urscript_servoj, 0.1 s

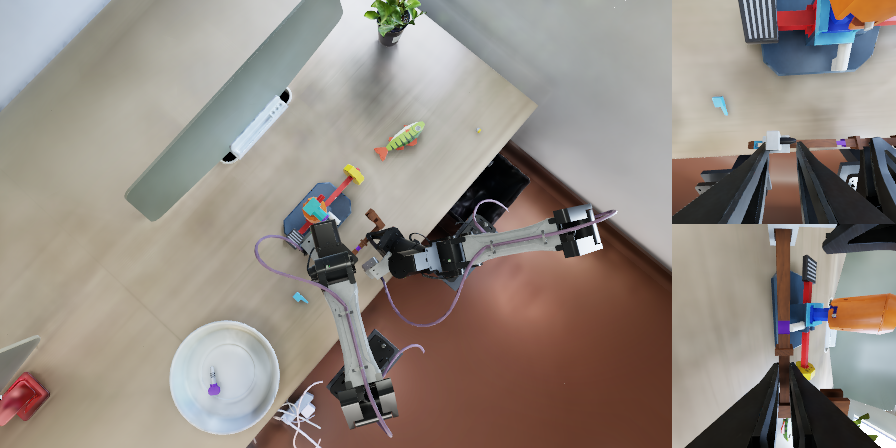R joints 53 55 22 -16 28 -51, 217 -63 115, 73 18 -66, 67 -3 74, 10. L joints -34 93 75 -69 0 -31, 247 54 146, 4 -3 -100, -6 -100 2, 26. Camera 240 50 1176, 7 -7 -100, -75 -66 0
servoj([0.9223, 0.9636, 0.3927, -0.2709, 0.4931, -0.8904]) # right
rq_move(228) # right
servoj([-0.5975, 1.6241, 1.3011, -1.1998, -0.0030, -0.5369]) # left
rq_move(181) # left

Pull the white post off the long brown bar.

rq_move(255) # right
servoj([-0.5801, 1.6527, 1.2733, -1.1896, 0.0050, -0.5212]) # left
rq_move(182) # left
